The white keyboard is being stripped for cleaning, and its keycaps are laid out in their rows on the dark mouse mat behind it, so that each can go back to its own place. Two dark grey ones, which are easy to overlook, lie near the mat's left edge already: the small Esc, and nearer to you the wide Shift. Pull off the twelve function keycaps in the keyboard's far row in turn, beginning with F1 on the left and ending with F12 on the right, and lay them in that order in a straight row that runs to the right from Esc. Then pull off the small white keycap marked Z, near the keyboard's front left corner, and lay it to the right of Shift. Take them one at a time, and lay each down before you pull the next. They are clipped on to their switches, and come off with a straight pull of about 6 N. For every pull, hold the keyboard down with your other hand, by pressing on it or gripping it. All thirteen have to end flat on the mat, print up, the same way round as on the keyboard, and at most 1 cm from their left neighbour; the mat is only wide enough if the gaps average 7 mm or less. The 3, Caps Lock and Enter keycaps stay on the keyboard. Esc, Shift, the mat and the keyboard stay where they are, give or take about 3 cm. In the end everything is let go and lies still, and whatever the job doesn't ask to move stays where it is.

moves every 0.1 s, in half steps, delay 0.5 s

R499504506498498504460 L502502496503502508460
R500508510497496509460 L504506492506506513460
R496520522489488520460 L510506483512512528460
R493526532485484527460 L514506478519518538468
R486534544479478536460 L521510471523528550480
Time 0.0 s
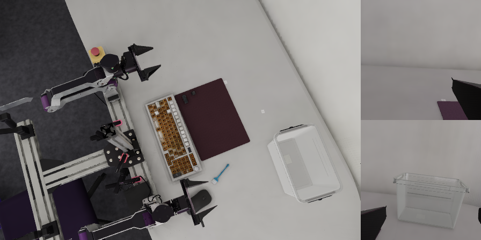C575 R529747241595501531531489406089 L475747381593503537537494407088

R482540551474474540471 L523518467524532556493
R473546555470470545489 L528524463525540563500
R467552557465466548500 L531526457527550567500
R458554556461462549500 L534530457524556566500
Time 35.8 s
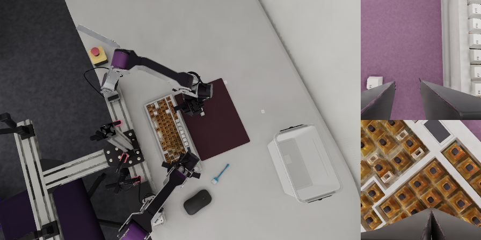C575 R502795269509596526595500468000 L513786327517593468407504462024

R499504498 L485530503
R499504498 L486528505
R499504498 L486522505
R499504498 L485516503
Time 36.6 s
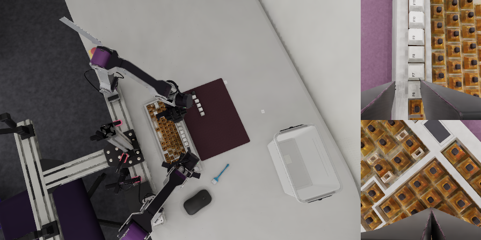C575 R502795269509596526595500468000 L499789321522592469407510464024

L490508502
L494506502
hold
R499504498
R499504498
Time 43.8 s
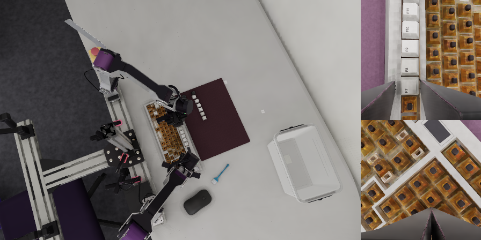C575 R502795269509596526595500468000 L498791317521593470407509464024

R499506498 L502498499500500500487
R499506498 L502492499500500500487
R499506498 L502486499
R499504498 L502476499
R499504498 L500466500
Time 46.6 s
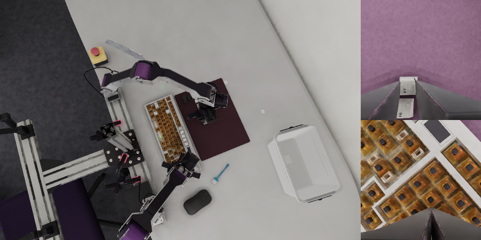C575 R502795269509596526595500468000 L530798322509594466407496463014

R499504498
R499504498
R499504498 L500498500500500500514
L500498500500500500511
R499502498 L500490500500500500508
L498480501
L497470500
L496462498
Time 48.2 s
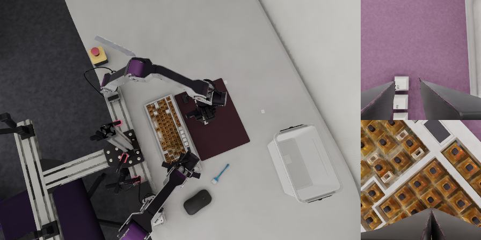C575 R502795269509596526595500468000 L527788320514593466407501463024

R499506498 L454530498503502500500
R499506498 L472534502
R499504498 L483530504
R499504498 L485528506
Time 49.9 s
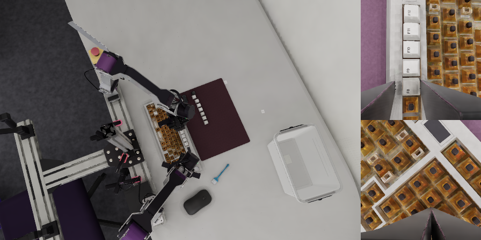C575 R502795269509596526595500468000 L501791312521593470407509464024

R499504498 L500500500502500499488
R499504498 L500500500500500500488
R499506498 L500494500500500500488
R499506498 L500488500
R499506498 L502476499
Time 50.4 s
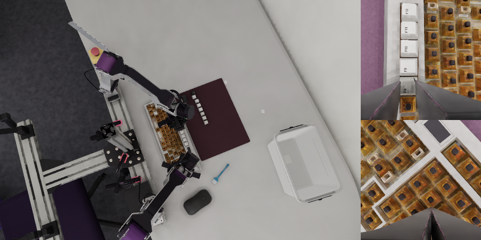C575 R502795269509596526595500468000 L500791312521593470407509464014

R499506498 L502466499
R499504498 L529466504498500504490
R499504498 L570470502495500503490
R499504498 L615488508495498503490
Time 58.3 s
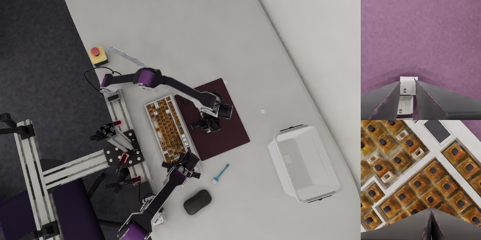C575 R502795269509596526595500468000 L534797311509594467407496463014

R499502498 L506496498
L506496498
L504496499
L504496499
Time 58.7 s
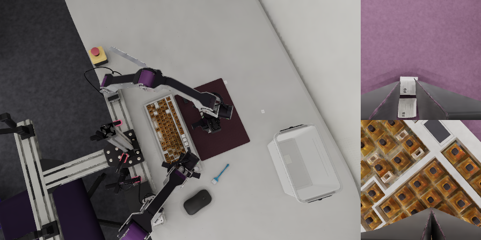C575 R502795269509596526595500468000 L535798311510594467407497463014

R499504498 L504496499
R499504498 L504496499
R499504498 L504498499
R499504498
R499504498
R499506498
R499506498
R499506498
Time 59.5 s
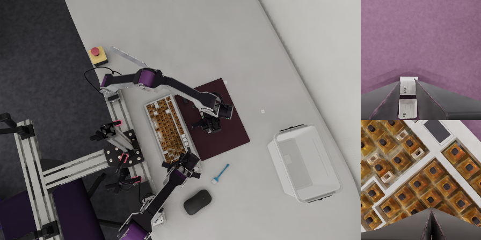C575 R502795269509596526595500468000 L535798311510594466407497463014

R499506498 L500500500500500503514
R499504498 L500498500500500503511
R499504498 L498490501500500500508
R499504498 L498484501
R499504498 L496472501
R499504498 L490466500
L471458493502500499500
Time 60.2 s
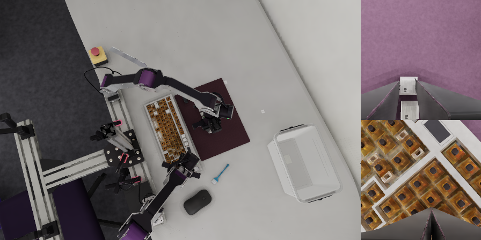C575 R502795269509596526595500468000 L536797311510593466407497464020

R499502498 L452454487501500494500
L410464480503500493500
L380476474505502494500
L367488473507502495500
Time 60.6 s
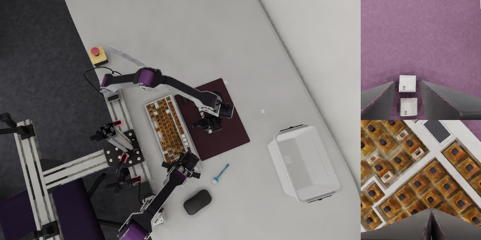C575 R502795269509596526595500468000 L535795311510594466407497464024

L371494475505502494500
L398508483504502495500
R499504498 L421518492503502498500
R499504498 L454528500
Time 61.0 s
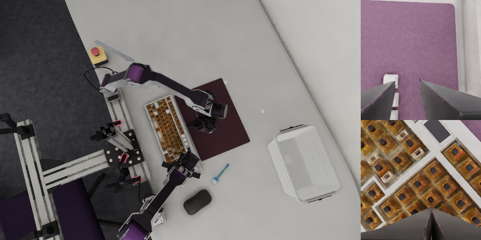C575 R502795269509596526595500468000 L527787308516593467407503463024

R499504498 L472534505
R499504498 L486530505
R499506498 L486528505
R499506498 L486522505
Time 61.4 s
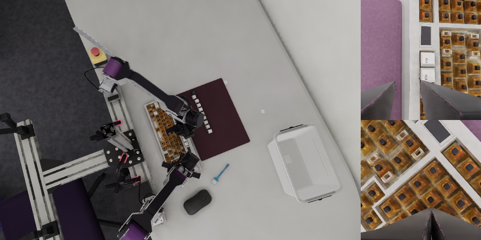C575 R502795269509596526595500468000 L508785303521592469407509463024

R499506498 L486516505
R499504498 L486512505
R499504498 L489512505
R499504498 L489510505
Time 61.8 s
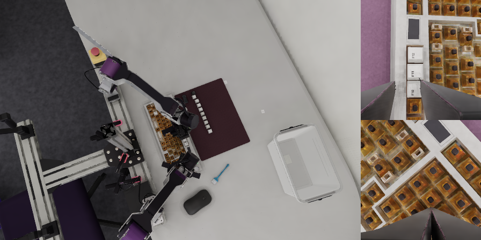C575 R502795269509596526595500468000 L505788303522592469407510464024

R499504498 L489510505
R499504498 L491508504
R499504498 L492506503
L496504501
hold
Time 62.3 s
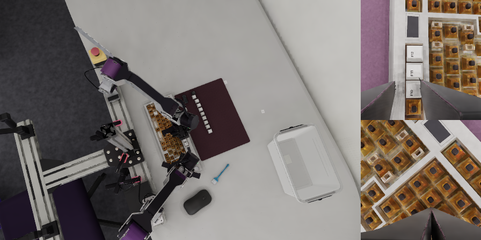C575 R502795269509596526595500468000 L505790303522592469407510464024

R499502498
hold
L500498500502500499476
L500498500502500499476
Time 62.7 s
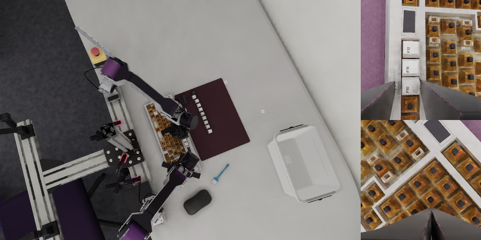C575 R502795269509596526595500468000 L504791303521593470407509463024

R499504498 L502498499500500500487
R499504498 L500500500500500500487
R499504498 L502492499500500500487
R499504498 L500486500
R499504498 L502476499
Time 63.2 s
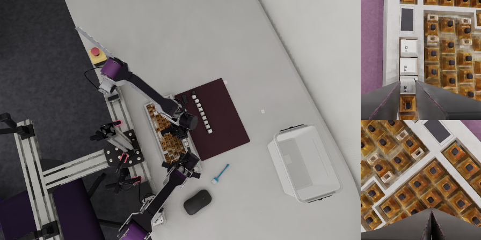C575 R502795269509596526595500468000 L503791304521593470407509464014

R499504498 L502466499
R499506498 L532464500498500504490
R499506498 L569470498494500502490
R499506498 L613490502495500503490
R499506498 L631510506496500508490
R499504498 L635526506496498508490
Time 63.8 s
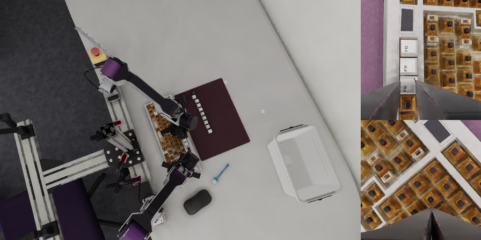C575 R502795269509596526595500468000 L503790304520594471407508464014

R499504498 L629536507496496508490
R499504498 L596538504496498505490
L571538504497500502490
L537532501
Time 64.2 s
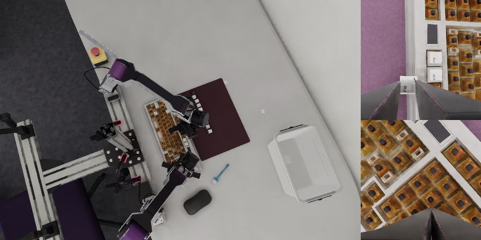C575 R502795269509596526595500468000 L514786304515594469406503465014

L522522497
R499502498 L510514498
L510504498
L510498498
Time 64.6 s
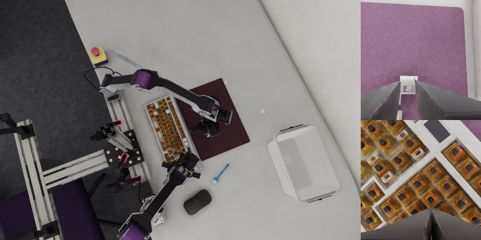C575 R502795269509596526595500468000 L534793306510594467407497463014

L506496498
L506496498
L506496498
R499504498 L506498498
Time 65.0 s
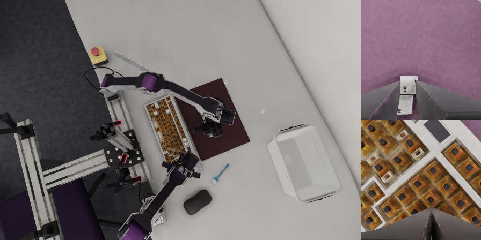C575 R502795269509596526595500468000 L536798306509594467407496463014

R499504498 L506498498
R499504498 L504498499
R499504498 L503498500
R499504498
R499504498
R499506498
R499506498
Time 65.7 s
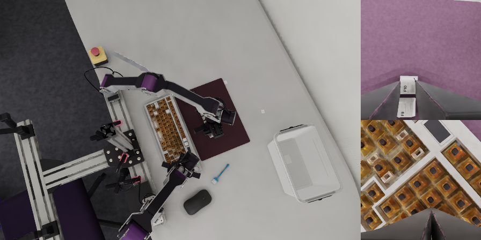C575 R502795269509596526595500468000 L537798306509594466407496464014

R499506498 L500498500500500500514
R499504498 L500498500500500500511
R499504498 L500490500500500500508
R499504498 L500482500
R499504498 L497470500
R499504498 L494462499
R499504498 L473458492500500497500
R499504498 L450458488501500494500
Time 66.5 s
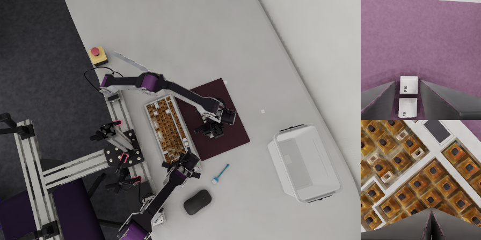C575 R502795269509596526595500468000 L538798306510594466407497464024

L407466482504500492500
L376476476505500494500
R499502498 L364488476507502495500
L367496480505504494500
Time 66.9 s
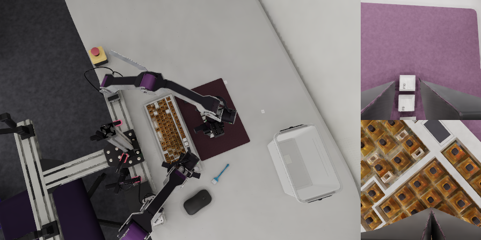C575 R502795269509596526595500468000 L537793306510594466407497464024

L395510490505502497500
L419520496506502498500
L454530500
L472536505
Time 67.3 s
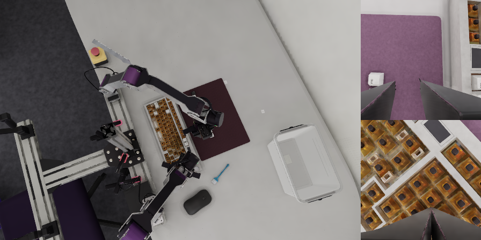C575 R502795269509596526595500468000 L523786302518593468407504463024

R499504498 L483532507
R499504498 L486530507
R499504498 L486522507
R499504498 L487516506
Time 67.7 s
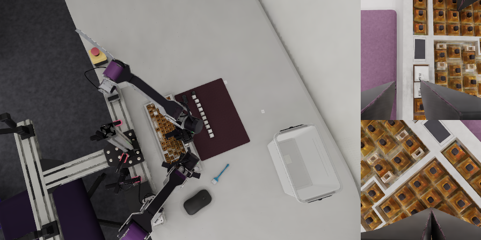C575 R502795269509596526595500468000 L508786298522593469407510464024

R499504498 L487514506
R499504498 L487512506
R499506498 L487512506
R499506498 L487512506
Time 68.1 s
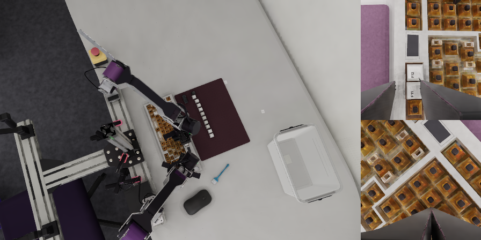C575 R502795269509596526595500468000 L507789298522592469407510464024

R499506498 L491510504
R499506498 L494506502
R499504498 L497502502
R499504498
R499504498
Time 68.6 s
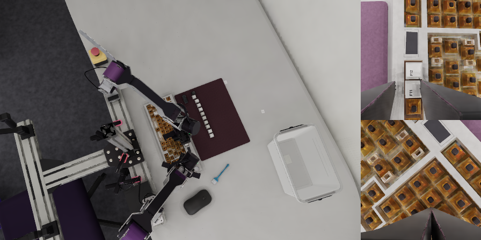C575 R502795269509596526595500468000 L506790299522593470407510464024

R499504498
hold
R499502498 L500500500500500500477
L500502500500500500477
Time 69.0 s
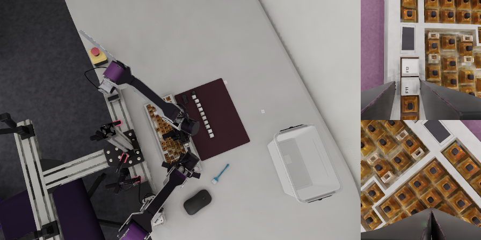C575 R502795269509596526595500468000 L505791299521593470407509464024

L501500502500498500487
L500500500499498498487
L500494500499500498487
L500488500
R499504498 L502476499
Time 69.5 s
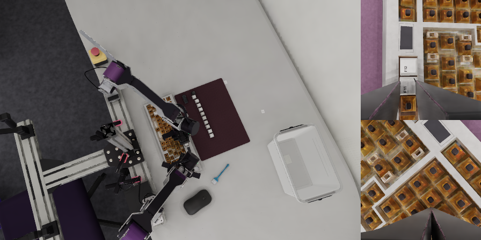C575 R502795269509596526595500468000 L505791299520593470407509464014

R499504498 L503466498
R499504498 L532464500498500504490
R499504498 L568468496496500505490
R499504498 L616488495493498505490
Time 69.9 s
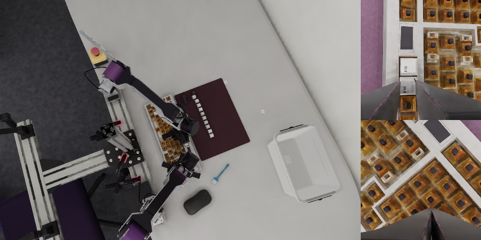C575 R502795269509596526595500468000 L505791299521593470407509464014

R499504498 L635508498493498507490
R499506498 L638526502494498509490
R499506498 L629536503494498509490
R499506498 L599538499495498506490
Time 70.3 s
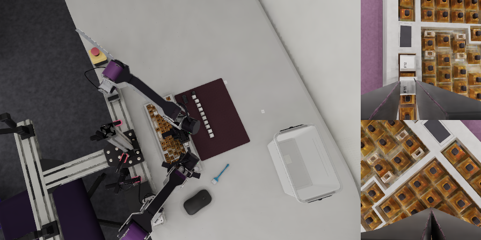C575 R502795269509596526595500468000 L506787300518594471407506464014

R499506498 L574538497
R499506498 L542532497
R499504498 L521522495
R499504498 L511512495
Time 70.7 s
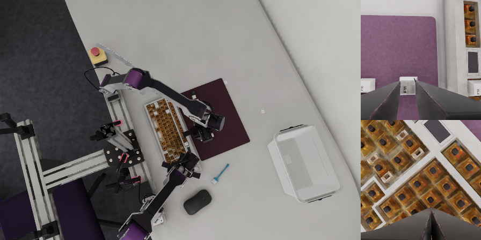C575 R502795269509596526595500468000 L528789300512594468407500464014

R499504498 L511502495
R499504498 L511498495
L508496494
L507496495
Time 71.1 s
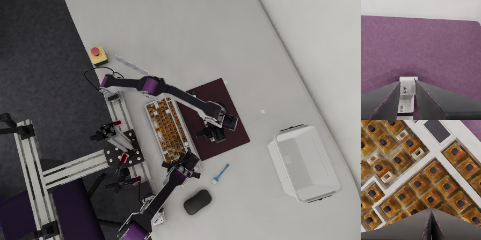C575 R502795269509596526595500468000 L538797301509594467407496463014

R499502498 L507496495
L507498495
L506498498
L503498498
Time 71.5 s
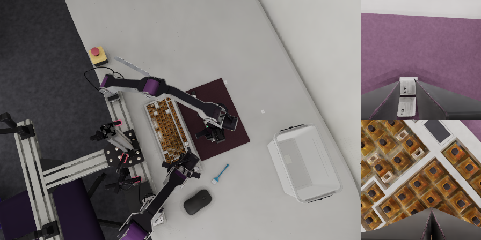C575 R502795269509596526595500468000 L539798300509594467407496463014

hold
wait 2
R499504498 L500498500500500500514
R499504498 L500498500500500500511
R499504498 L500488500500500500508
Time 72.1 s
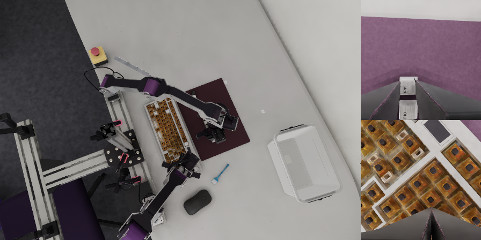C575 R502795269509596526595500468000 L540798300510594466407497463014

R499504498 L500480500
R499504498 L497470500
R499506498 L494462499
R499506498 L472458495500500497500
R499506498 L451454493501500494500
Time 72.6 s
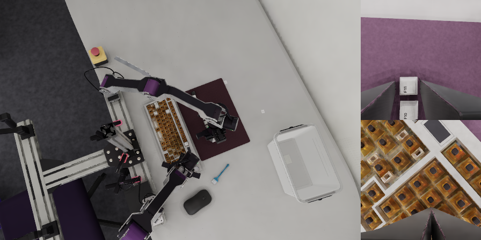C575 R502795269509596526595500468000 L540798300510594466407497463024

R499506498 L406464485504500492500
R499504498 L377474484507500493500
R499504498 L362486484505502494500
R499504498 L360492485505504494500
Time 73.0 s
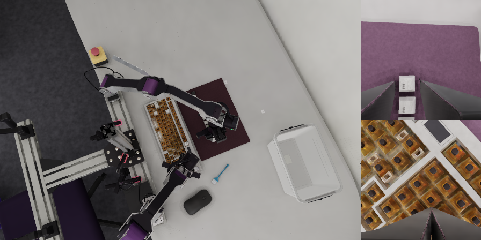C575 R502795269509596526595500468000 L539793300511593466407497463024

R499504498 L389508492507502495500
R499504498 L417518497505502497500
R499504498 L453528503
L472534509
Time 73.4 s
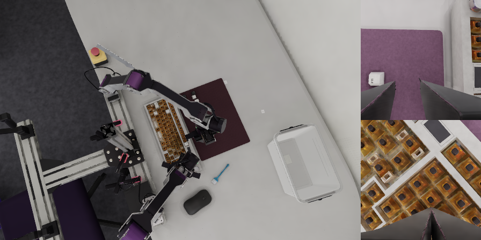C575 R502795269509596526595500468000 L526786296518593468407504462024

R499502498 L485530510
L488528511
L488522511503500505500
L490516510
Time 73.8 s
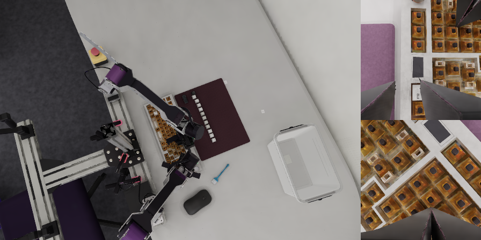C575 R502795269509596526595500468000 L509786293522592469407510464024

L489512508
L490510507
L490510507
L490510507
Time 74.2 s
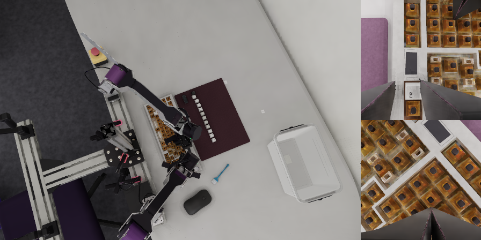C575 R502795269509596526595500468000 L508789293522592469407510464024

R499504498 L490508507
R499504498 L493506505
R499504498 L497502502
R499504498
R499504498
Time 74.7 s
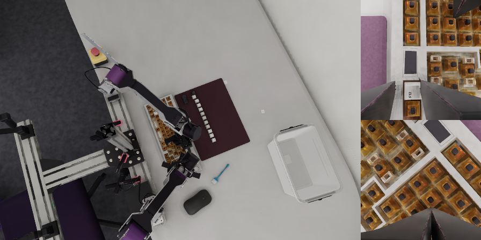C575 R502795269509596526595500468000 L508790294522593469407510464024

R499504498
R499506498
R499506498 L500502500500498500477
R499506498 L500502500500498500477
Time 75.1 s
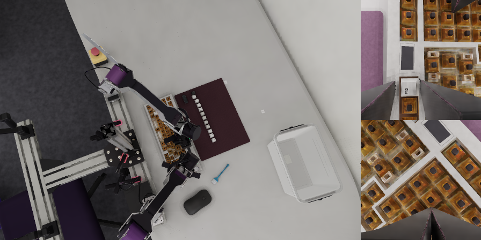C575 R502795269509596526595500468000 L507791294521593470407509464024

R499506498 L501502502500500500487
R499504498 L501500502500500500487
R499504498 L500494500500500500487
R499504498 L500488500
R499504498 L502478499
L502466499
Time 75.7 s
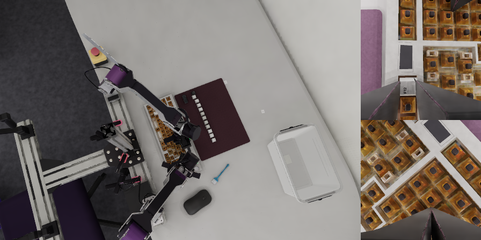C575 R502795269509596526595500468000 L507791294521593470407509464014

R499502498 L532464500500500503490
L568468496498500504490
L618486491493498505490
L637508494493498507490
L641526497493498507490
L634536497493498507490
R499504498 L606538495495498506490
R499504498 L586538494
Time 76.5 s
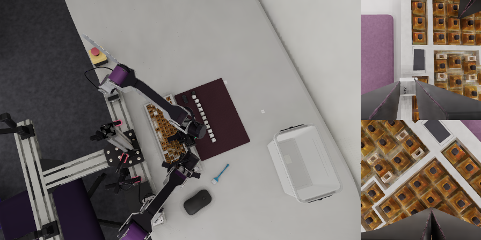C575 R502795269509596526595500468000 L512787295517594470407505464014

R499504498 L553534495
R499504498 L525526495
R499504498 L511512495
R499506498 L511500492
